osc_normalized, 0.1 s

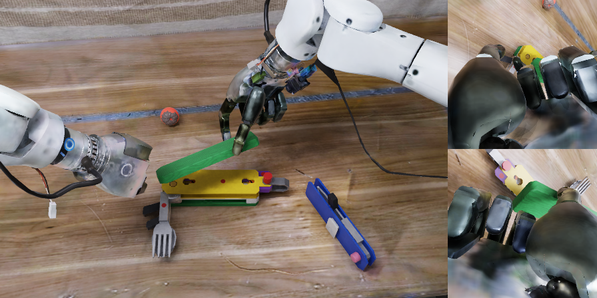R 534 -57 161, -61 28 -74, -79 -9 61, 52, tips -15 -129 247, -14 -193 248, 5 -144 145, 30 -140 147, 46 -147 132. L 496 154 163, 62 15 -77, -5 -97 -24, 19, tips -44 149 232, -43 178 230, -22 150 141, 1 149 140, 15 160 128. Camera 29 42 881, 57 -9 -82, -15 -99 0

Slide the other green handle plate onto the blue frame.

[-0.001, 0.000, -0.003, 0.000, 0.000, 0.000, 0.84, 0.000, 0.000, 0.000, 0.000, 0.000, 0.000, 0.000, 0.000, 0.000, 0.000, 0.000, 0.000, 0.000, 0.000, 0.000, -0.017, -0.036, 0.007, 0.056, -0.016, -0.090, 0.55, 0.000, 0.000, 0.000, 0.000, 0.000, 0.000, 0.000, 0.000, 0.000, 0.000, 0.000, 0.000, 0.000, 0.000, 0.000]
